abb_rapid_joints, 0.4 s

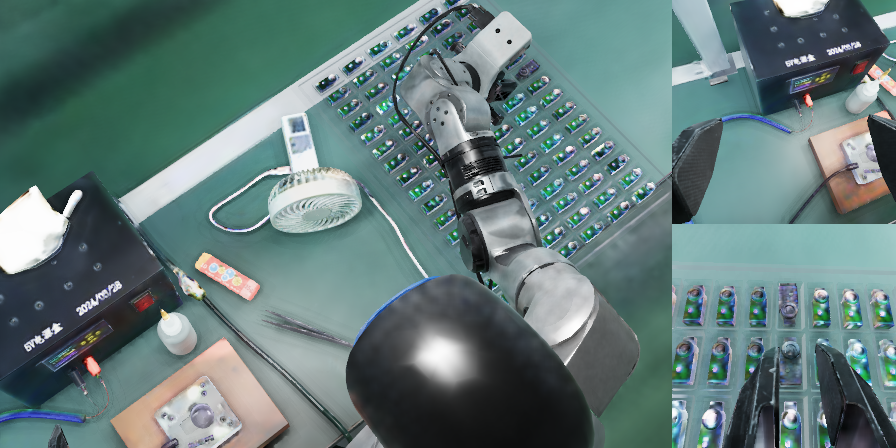R joints -47 -19 -29 37 40 20 -78, 313 -391 35, -2 -77 -64, -100 0 2, 19. L joints 24 79 79 -22 -68 81 -41, 230 286 223, 75 -31 -58, -35 -93 3, 82. Camera -6 123 937, 30 -23 -92, -61 -79 0
T_ROB_R: MoveAbsJ [-47.4,-19.1,-28.6,37.3,40.1,19.5,-78.4], vmax, fine, tool0;
T_ROB_R: g_MoveTo 18.6;
T_ROB_L: MoveAbsJ [23.7,79.4,78.8,-22.2,-68.2,80.9,-41.0], vmax, fine, tool0;
T_ROB_L: g_MoveTo 82.2;

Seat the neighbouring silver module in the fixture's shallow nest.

T_ROB_R: MoveAbsJ [-47.5,-18.7,-29.3,36.6,39.1,20.0,-78.0], vmax, fine, tool0;
T_ROB_R: g_MoveTo 18.5;
